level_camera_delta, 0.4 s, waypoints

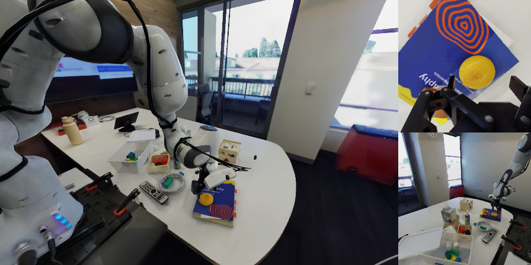R 31 550 467, -1 100 -1, -87 -1 -49, 88. Camera 643, 0 43 90, 100 1 0

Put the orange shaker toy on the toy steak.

R498505504500500499501
